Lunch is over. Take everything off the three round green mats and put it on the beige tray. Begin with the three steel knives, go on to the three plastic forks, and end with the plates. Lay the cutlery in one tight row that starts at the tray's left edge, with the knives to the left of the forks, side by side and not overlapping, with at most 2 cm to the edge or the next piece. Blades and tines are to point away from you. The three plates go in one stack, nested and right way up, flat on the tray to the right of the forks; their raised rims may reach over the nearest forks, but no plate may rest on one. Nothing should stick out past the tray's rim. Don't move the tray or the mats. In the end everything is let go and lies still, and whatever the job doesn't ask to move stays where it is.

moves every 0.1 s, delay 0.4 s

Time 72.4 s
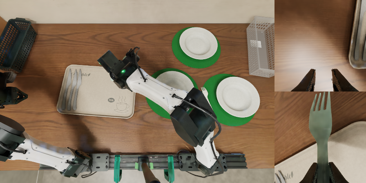C571 R473669338485579559578546458014 L377667304524593527597475501022

R430512470502481500500
R434524473501480500500
R454535482500482499500
R470540490500484498500
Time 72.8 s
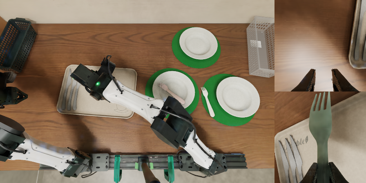C571 R452670327477580555584545470014 L377667304524593527597475501022

R485532496500489498500
R493523497499493497500
R497516497499496498500
R497514499499498499500
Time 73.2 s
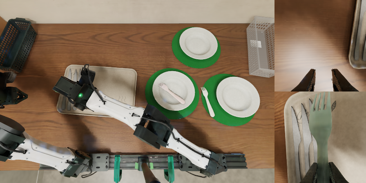C571 R433680319467580551588545487014 L377667304524593527597475501022

R498512499
R498512499499499499500
R499509499
R499507499
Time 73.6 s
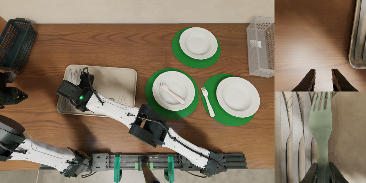C571 R432688318466581548590542492014 L377667304524593527597475501022

R498503499
R498501499
R498501499
R498501499
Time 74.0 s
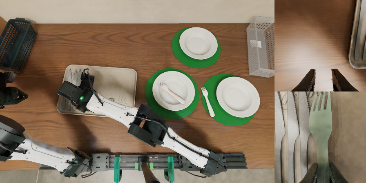C571 R432690318467582547591541492014 L377667304524593527597475501022

R498501500
hold
hold
hold
hold
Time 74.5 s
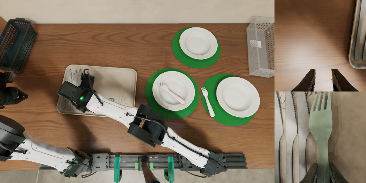C571 R431691318467582547591541492014 L377667304524593527597475501022

R500501499500502500500
R501502499500503500500
R500502499500503500500
R500502499500503500500
R500501499501503500514
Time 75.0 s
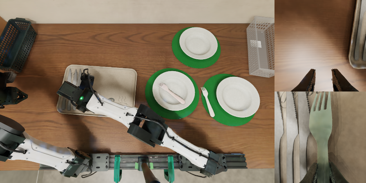C571 R431691318467582547591541492014 L377667304524593527597475501022

R500500499501503500509
R500500499501503500500
hold
hold
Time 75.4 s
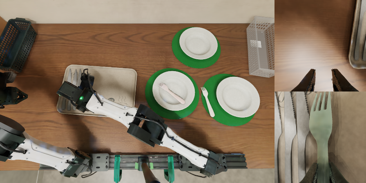C571 R431692318467583546591540492017 L377667304524593527597475501022

hold
hold
R504492501501500502500
R507483501501500503500
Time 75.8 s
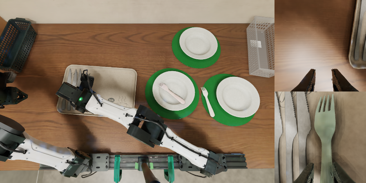C571 R431691318468582547591541490023 L377667304524593527597475501022

R513474500501500504500
R517464500501500504500
R517454502502499506500
R514445503504499509500
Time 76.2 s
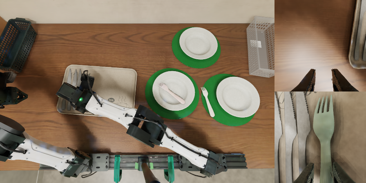C571 R431692318468581549590542490023 L377667304524593527597475501022

R518440502504496506500
R524442500503492501500
R542449499503486497500
R558456498503482494500
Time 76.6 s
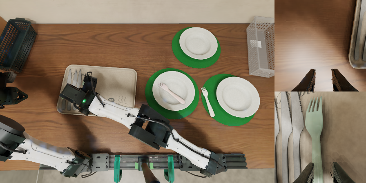C571 R435687316466580550589544490023 L377667304524593527597475501022

R572465498504479492500
R576470497505477492500
R579478495504476492505
R579483493504475492505
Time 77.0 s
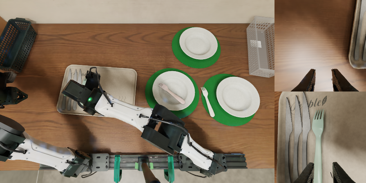C571 R444676315465580548591542497023 L377667304524593527597475501022

R578486492504475492500
R578487490504474493500
R576487490505474493500
R576489489505473493500
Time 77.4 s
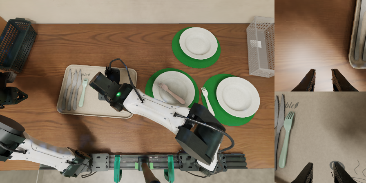C571 R473670315466583543594531515028 L377667304524593527597475501022

R576491487504473492500
R576494486504472492500
R575495486505471493506
R573496485505470493506
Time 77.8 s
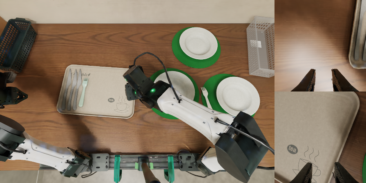C571 R497668315466586539593522530028 L377667304524593527597475501022

R568501486506469493500
R563506487506468493500
R543516489506469494500
R525523492506471495500
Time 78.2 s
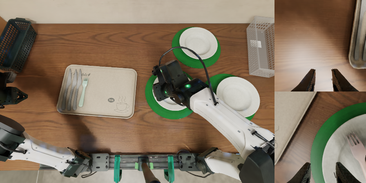C571 R529667313471590533587511548033 L377667304524593527597475501022

R507518492505477498500
R501513491502485500500
R498506490501491502500
R498504492500494503500
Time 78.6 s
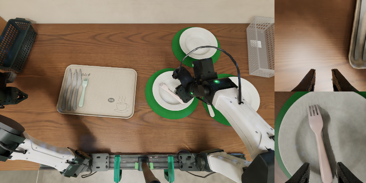C571 R547670313472591530574501567033 L377667304524593527597475501022

R498504492499496504500
R498504492499497504500
R498503493499498503500
R498501495
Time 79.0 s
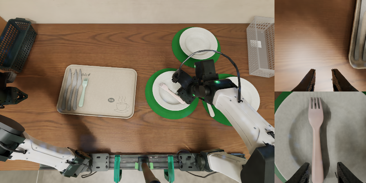C571 R548672313472592528567497574033 L377667304524593527597475501022

R499498499
R500497500
R500497501
R500497501
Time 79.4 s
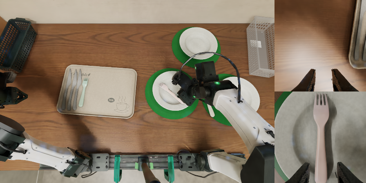C571 R548674311469592526565500576033 L377667304524593527597475501022

R500498500
R500498500
hold
hold
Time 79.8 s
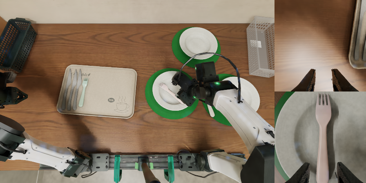C571 R547674311468591526565501576033 L377667304524593527597475501022

hold
hold
R497510503
R493520505
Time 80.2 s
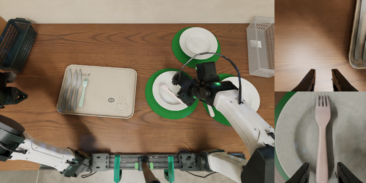C571 R547673311468591527565500576033 L377667304524593527597475501022

R491529505
R489536502495501499500
R491533501495501499500
R493528500495502499500
R496522499496501499500
R496519498496501498500
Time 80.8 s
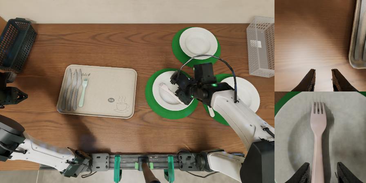C571 R545678315467589531565498576033 L377667304524593527597475501022

R498515497496501498500
R498513497496501498500
R499511497496501498500
R499511497497500498500
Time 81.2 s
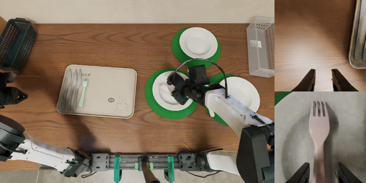C571 R543683316467589530565498576033 L377667304524593527597475501022

R499510497497500499500
R499510497497500499500
R499508497497500499500
R500504498
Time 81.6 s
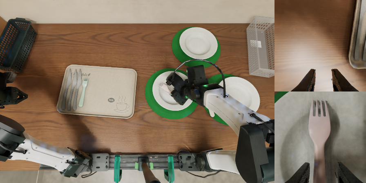C571 R543684316467590530566499575033 L377667304524593527597475501022

hold
hold
hold
R500500500500500500495
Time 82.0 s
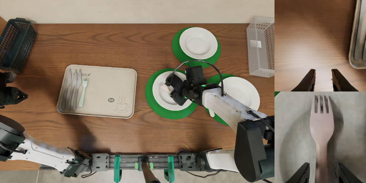C571 R543686315468591528566500576033 L377667304524593527597475501022

R500500500500500500495
R500500500500500500490
R500500500500500500490
R500500500500500500490
R500500500500500500490
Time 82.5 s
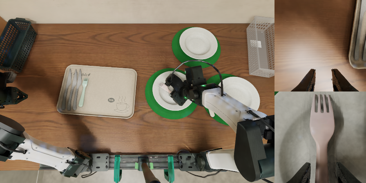C571 R543687315468591528566500575030 L377667304524593527597475501022

R500500500500500500492
R500500500500500500493
R500500500500500500495
R500500500500500500495
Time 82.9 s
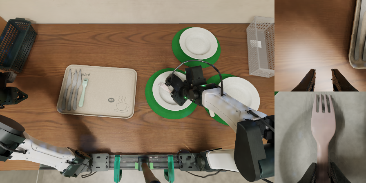C571 R543687315468591528566500575016 L377667304524593527597475501022

R500496502501500500505
R499492503503500500500
R499481506507500501500
R498470509511500502500
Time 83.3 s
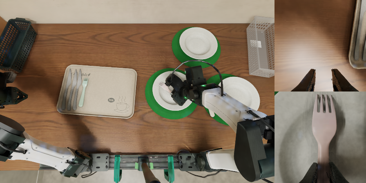C571 R543687315468591528566500575015 L377667304524593527597475501022

R492460506509504503500
R487458501505508505500
R467462501502513506500
R449462507502517508500
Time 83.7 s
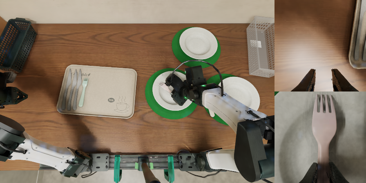C571 R543685316468590529566499575015 L377667304524593527597475501022

R434466511501521509500
R430472512500524510500
R429482512498526509500
R429488512497527509500
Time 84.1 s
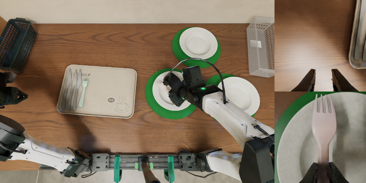C571 R536678313467589532569499572015 L377667304524593527597475501022

R428486514498527509500
R427484515499527510500
R427484514499527510500
R427486513499526509500
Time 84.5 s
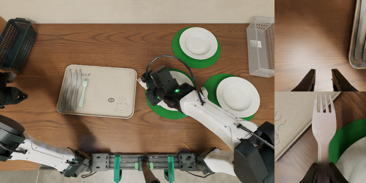C571 R508674312467588534580507559015 L377667304524593527597475501022

R426487512499526509500
R425486513500525510500
R425489513500525511500
R426492513499525511500
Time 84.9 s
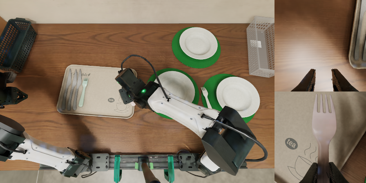C571 R485673313469588537589513544015 L377667304524593527597475501022

R433505513499526511500
R438515514499526512500
R459523513499523510500
R475526513500520509500
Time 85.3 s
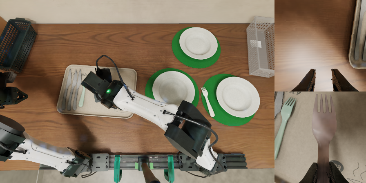C571 R459673314472587540595520524015 L377667304524593527597475501022

R491519511500514505500
R496511510501509503500
R496504509502505502500
R496502509503503501500
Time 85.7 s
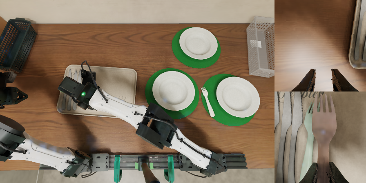C571 R441683315474587542596527502015 L377667304524593527597475501022

R497501508503502501500
R498500508503502500500
R497497508503502501500
R497497508503502501500
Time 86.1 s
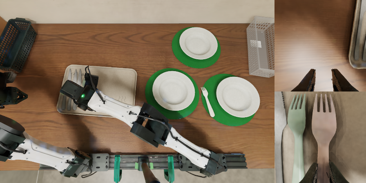C571 R440691316478588541596527493015 L377667304524593527597475501022

R497495507503501501500
R498495507503501501500
R498495507503501501500
R498495507503501501500
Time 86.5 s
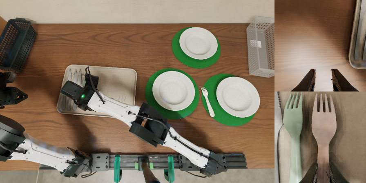C571 R440693316478588541596527493015 L377667304524593527597475501022

R498495507503501501500
R498496506
R499496504
R499498503
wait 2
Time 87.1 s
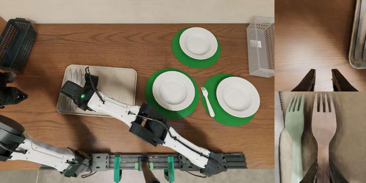C571 R440692317478588543596527493015 L377667304524593527597475501022

hold
hold
R502502499
R504503499
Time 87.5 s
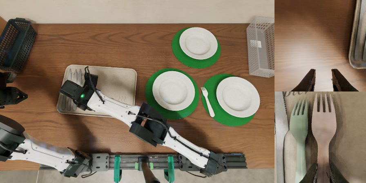C571 R439691317478587544596528493015 L377667304524593527597475501022

R504504498
R507505496
R506502497499500498514
R505501497499500498509
R505501497
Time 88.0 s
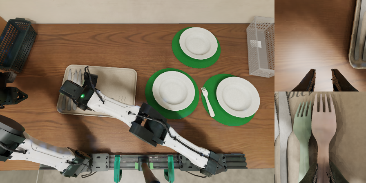C571 R439691318477586545595530493015 L377667304524593527597475501022

R505501497
R505501497
R504500498
R504500498
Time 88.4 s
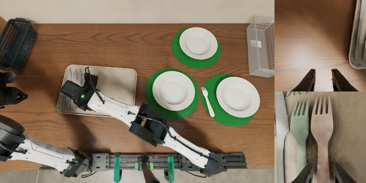C571 R439692318477586545595529493024 L377667304524593527597475501022

R506492499500500500500
R507483499501500502500
R505474500502500504500
R502464502503499507500
R500454505504499510500
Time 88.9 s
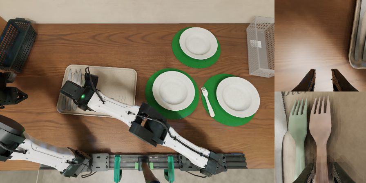C571 R440692317478587545596528493023 L377667304524593527597475501022

R499446507505499511500
R505442505505498508500
R512444501504497505500
R534452496503496501500
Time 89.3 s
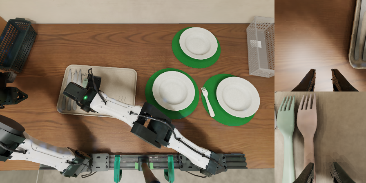C571 R444690315478587545596528492023 L377667304524593527597475501022

R554460493503495499500
R567469494503495499500
R571475496504494499500
R573483494503493498500
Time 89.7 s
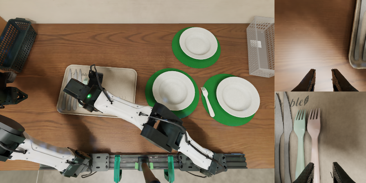C571 R451678314476586546595530494023 L377667304524593527597475501022

R573488492503492497500
R572490492502492497500
R571490493503491498500
R570491493503491498500
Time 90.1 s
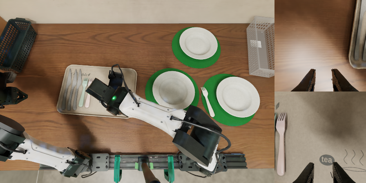C571 R474673311480586547597525495023 L377667304524593527597475501022

R570492492503490498500
R569493492503490497500
R568494493503489497500
R568495492503488497504
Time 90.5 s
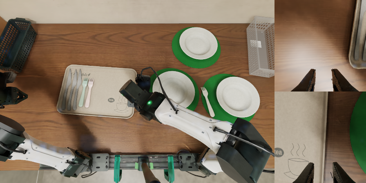C571 R507673307485587547598518498023 L377667304524593527597475501022

R569497490502487496500
R568497490502486496500
R566497491503484496500
R565498492503483496500
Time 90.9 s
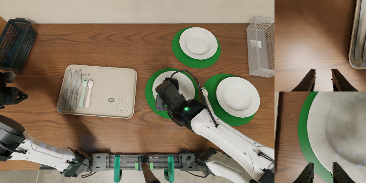C571 R536672304488587548599514500025 L377667304524593527597475501022

R564499492503481495500
R560503496504479495500
R558506499506478495500
R540515506505478496500
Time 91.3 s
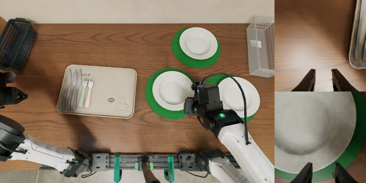C571 R562673300493588547600508498027 L377667304524593527597475501022

R525519514507479496500
R507512514506483498500
R498505508504488500500
R496497508505492501500
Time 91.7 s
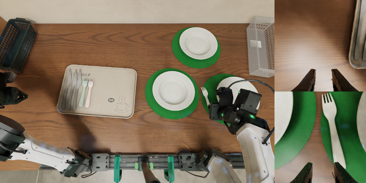C571 R589678296496589545600503504027 L377667304524593527597475501022

R497495509505495501500
R497496508504496502500
R498495508504496502500
R498496507503497502500
